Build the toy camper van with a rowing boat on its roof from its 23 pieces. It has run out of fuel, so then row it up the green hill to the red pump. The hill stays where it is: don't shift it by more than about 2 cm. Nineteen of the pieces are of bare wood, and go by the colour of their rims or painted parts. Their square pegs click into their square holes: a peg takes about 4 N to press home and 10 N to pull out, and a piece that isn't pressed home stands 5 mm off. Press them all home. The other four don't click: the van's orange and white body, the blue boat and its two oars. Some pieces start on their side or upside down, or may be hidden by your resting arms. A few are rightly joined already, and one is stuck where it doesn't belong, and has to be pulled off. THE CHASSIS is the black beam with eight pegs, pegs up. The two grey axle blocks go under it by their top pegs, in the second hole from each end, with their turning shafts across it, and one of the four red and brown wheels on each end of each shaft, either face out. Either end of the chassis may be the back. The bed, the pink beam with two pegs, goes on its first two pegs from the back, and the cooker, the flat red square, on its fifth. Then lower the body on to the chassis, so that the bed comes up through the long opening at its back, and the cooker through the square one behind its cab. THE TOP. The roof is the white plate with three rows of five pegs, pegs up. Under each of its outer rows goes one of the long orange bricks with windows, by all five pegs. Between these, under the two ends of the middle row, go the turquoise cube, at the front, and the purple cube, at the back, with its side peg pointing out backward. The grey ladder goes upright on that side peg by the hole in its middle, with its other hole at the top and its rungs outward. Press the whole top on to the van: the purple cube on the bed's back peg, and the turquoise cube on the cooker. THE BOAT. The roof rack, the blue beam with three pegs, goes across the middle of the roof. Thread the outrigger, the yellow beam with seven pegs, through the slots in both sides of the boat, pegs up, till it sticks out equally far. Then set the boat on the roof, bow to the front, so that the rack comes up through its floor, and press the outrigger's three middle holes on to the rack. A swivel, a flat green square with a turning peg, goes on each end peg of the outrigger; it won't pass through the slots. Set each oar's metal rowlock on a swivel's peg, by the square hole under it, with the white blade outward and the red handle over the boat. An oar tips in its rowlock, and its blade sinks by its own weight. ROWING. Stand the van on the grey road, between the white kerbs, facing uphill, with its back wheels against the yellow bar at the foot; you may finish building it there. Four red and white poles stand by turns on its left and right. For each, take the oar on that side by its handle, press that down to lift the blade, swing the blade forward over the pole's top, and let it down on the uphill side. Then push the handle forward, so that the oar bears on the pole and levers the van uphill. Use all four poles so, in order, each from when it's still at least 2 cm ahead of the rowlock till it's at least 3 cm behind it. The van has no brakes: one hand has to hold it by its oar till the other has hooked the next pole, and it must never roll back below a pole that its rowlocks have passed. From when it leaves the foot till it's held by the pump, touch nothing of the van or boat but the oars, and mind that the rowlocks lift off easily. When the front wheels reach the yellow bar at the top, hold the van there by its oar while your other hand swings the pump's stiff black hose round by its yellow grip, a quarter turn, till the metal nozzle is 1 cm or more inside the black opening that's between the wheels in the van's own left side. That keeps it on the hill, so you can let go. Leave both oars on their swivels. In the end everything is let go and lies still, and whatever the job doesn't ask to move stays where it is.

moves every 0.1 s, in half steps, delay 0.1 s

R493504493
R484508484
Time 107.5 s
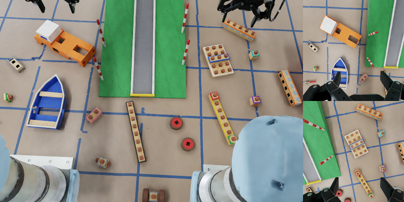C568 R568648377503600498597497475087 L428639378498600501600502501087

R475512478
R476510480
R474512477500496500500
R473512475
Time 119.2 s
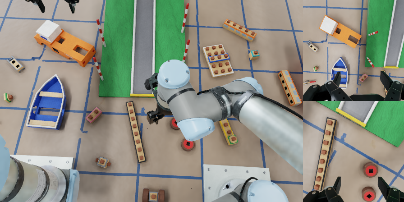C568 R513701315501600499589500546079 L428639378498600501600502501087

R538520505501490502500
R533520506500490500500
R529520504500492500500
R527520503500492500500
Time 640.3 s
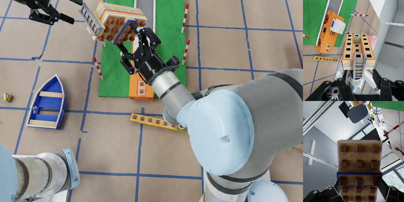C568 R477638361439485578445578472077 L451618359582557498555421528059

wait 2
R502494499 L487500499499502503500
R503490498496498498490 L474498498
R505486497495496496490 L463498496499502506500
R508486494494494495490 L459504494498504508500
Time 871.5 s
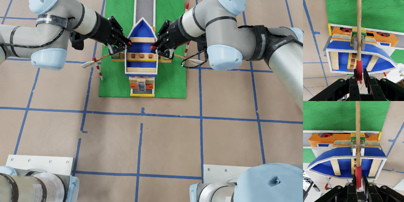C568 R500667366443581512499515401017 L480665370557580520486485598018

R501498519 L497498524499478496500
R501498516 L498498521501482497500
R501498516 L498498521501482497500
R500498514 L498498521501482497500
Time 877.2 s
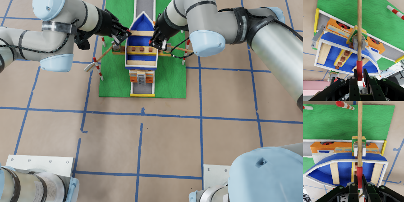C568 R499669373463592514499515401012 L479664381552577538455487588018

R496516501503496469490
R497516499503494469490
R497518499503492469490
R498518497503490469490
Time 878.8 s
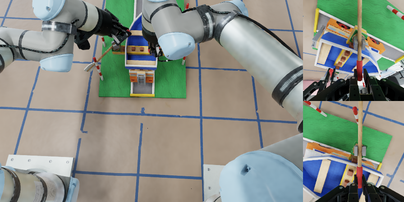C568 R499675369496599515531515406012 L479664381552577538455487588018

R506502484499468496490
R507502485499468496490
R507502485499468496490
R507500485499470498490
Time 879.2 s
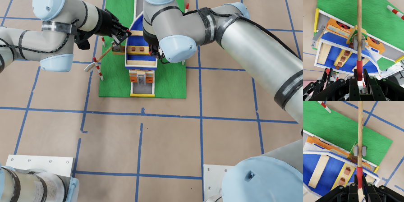C568 R500675367496599514544514411012 L479664381552577538455487588018

R507498485497470502490
R506494488491476508490
R505490489488480514490
R504488492485486517490
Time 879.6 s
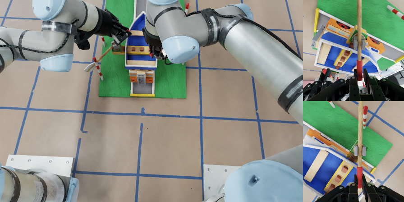C568 R501675365494599512554514417012 L479664381552577538455487588018

R502484496483490521490
R502482499483494524490
R501482502483496524490
R501480502481498525490
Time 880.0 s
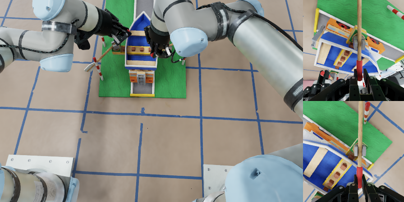C568 R501674364485599505557513419012 L479664381552577538455487588018

R501480502481498525490
R502480503482500527490
R501482504482500527490
R502484506482502527490
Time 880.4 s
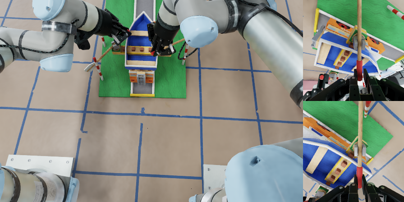C568 R501671364475597497556512418012 L479664381552577538455487588018

R502484506482504527490
R500484507484506526490
R501484509484508526490
R500486510484510526490
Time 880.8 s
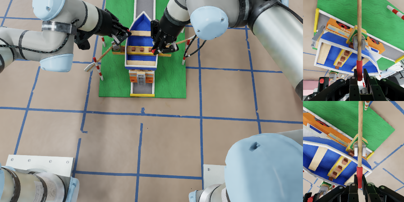C568 R502669365463592490553513416012 L479664381552577538455487588018

R500486510486512525490
R500486510487512524490
R501488509488512521490
R501492509491508516514
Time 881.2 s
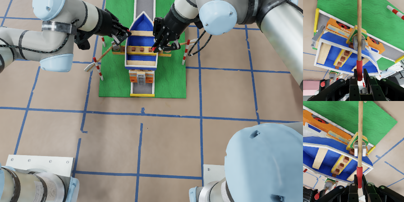C568 R502667366454588487549513414012 L479664381552577538455487588018

R502496506492506510506
R501498504496502505506
R499500503498502504506
hold
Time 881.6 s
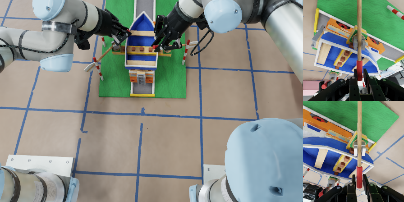C568 R502667366450585486545512412019 L479664381552577538455487588018

hold
hold
hold
hold
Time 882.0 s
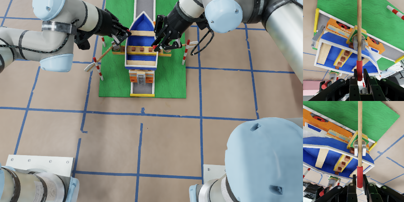C568 R502667366449585486545513412018 L479664381552577538455487588018

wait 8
R499498503
R498498504
R496498505499498498500
R496496508500502500500
R495496511500504500500
R496496515500508500500 L499500503
R495496521501512502500 L501500504
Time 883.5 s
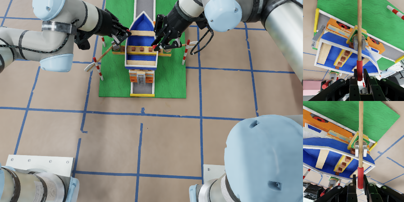C568 R502667367449585486545512411018 L479664381552577538455487588018

R494496523501516502500 L501500509
R495494525501518504500 L501500512
R495496525501520504500 L502498513499502503500
R497496527501520504500 L500498514
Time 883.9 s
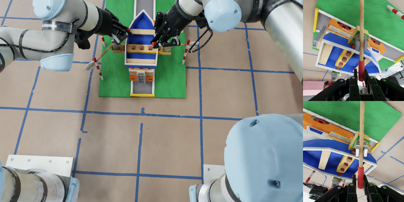C568 R501666370448585489539513409018 L479664382552577538455487588018

R497496527499522503500 L500498514499508503500
R496494529499524503500 L502498513499510503500
R497494531501526504500 L503498515499514503500
R497494534501528504500 L503498515499516503500
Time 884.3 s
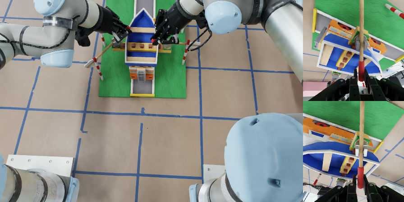C568 R501666373446584494531513406018 L479663383552577536457487590018

R497494534501528504500 L503498515501516502500
R498494536501530504500 L503498515501518502500
R498492536501530504500 L502498513501518502500
R499492537501530504500 L502498513499518503500
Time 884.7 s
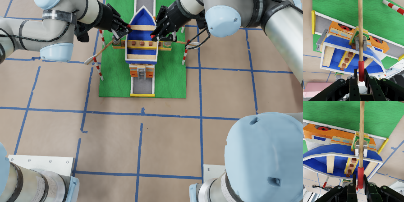C568 R500665377444583500519514403018 L479663385554578533464486592018

R499492537501532504500 L502498513499518503500
R500492539501532504500 L503498515499518503500
R500492539499532506500 L501498516499518503500
R502492538500532507500 L501498516499518503500
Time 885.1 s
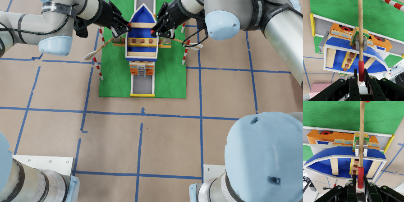C568 R500664382444582508507514401018 L480663386555578529471486595018

R502494538500532507500 L501498516499518503500
R502494538500532507500 L500498514499518503500
R502494538501532504500 L502498513499518503500
R502494538501532504500 L502498513499518503500
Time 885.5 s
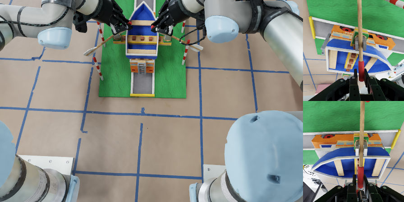C568 R500664386443581516493514401018 L480663388556579524478486597018

R503496529499524503500 L501498512501514502500
R502498528499524503500 L500498510501512502500
R503498525499522503500 L500498510501512502500
R502498520499518503500 L501498509500510500500
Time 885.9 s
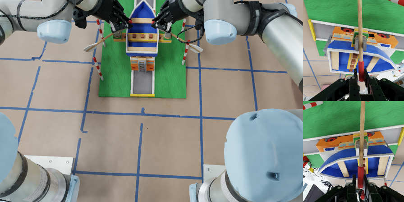C568 R501663390444580522481514403018 L480663389557580521485485598018

R502498520499518503500 L501498509498510501500
R502498520499518503500 L501498509498510501500
R501498519499516503500 L498500508499510503500
R501498519499516503500 L498500508501510502500
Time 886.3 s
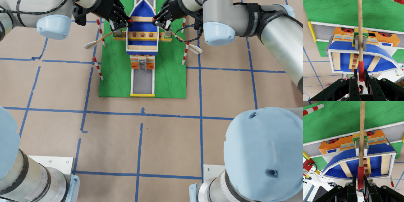C568 R501663393445579526474513404018 L481662390557580518489486598018

R503498518501516502500 L498500508501510502500
R501498516501514502500 L500500507501508502500
R502498513501512502500 L500498507500508500500
R501498512501512502500 L499498506500506500500
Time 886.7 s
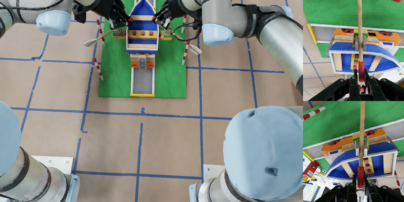C568 R502662395446579530467513406018 L480662391557580516493485599018

R501498512499510503500 L499498506500506500500
R500500510499510503500 L499500506
R500500510499508503500 L499500506500506500500
R500500510501508502500 L499500506
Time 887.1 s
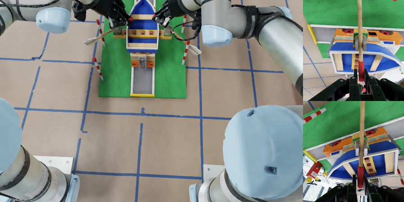C568 R502662397447578533463513408018 L481662391558580515496485599018

R500500507500508500500 L499500506498506501500
R500500507500506500500 L499500506
R500500507500506500500 L499500506
R500498507500506500500 L499500506501504502500
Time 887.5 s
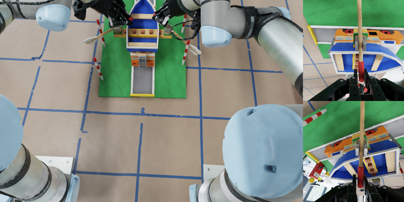C568 R502662398448578534460513409018 L481662392558581513498485599018

R501498509501506502500 L499500503
R500498507 L499500503
R500498507501506502500 L499500503500504500500
R500498507
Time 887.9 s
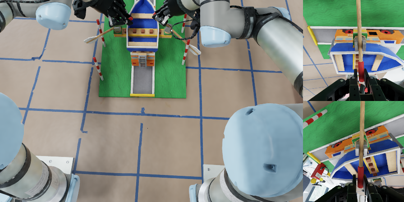C568 R502662399448578536458513410018 L480662392558581512499485599018

R500500507498506501500 L499500503500504500500
R500500507498506501500 L501498504500504500500
R499500506 L498498504
R499496506 L498498504
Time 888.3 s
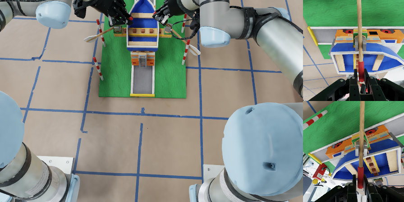C568 R502662399449578536456513411018 L481662392558581511501485599018

R499496503
R499496503
R499496503
hold
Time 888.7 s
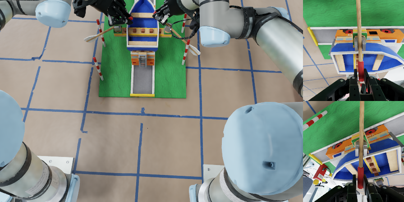C568 R502662400449578537455512412018 L480662393558581511502485599018

hold
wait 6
L502502499500502500482
L502502499500502500482
L502500499500502500482
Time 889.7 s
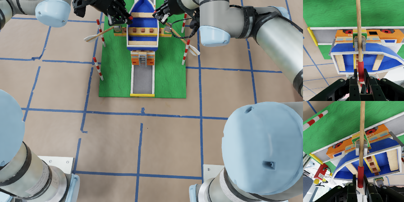C568 R502662400449578537455512412018 L480662393558581511502485599018

hold
L500500500500500500487
L500500500500500500487
L500500500500500500487
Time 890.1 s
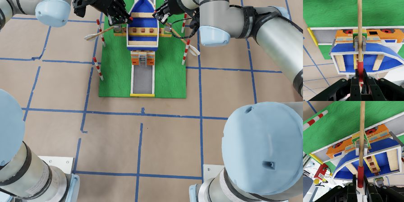C568 R502662400449578537455512412018 L480662393558581511502485599012

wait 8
L503502501500498507490
L504506502499498513490
L506510501500496522490
L507512503501496526490
L506514501501496529490
L507516503500496532490
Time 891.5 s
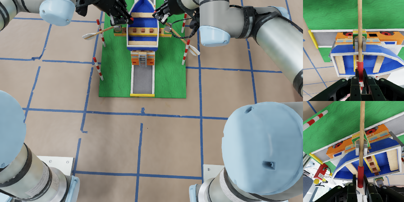C568 R502662400449578537455512412018 L481663393552585511502485599012

L506516501500496532490
L506516501500496532490
L506516501501498533490
L504516499501500533490
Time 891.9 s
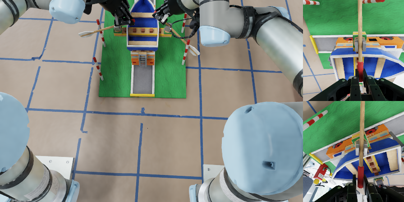C568 R502662400449578537455512412018 L482665393540591512502486599012

L503516498501504533490
L503516498501506533490
L502516496502508530490
L501516494502510530490
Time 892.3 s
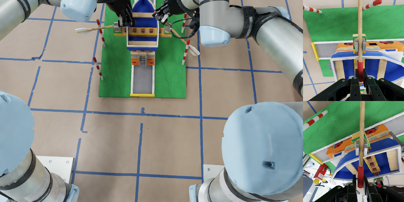C568 R502662400449578537455512412018 L482667393527595512505486599012

L501516494503512529490
L502516492503514529490
L500516493503514529490
L499514491503516529490
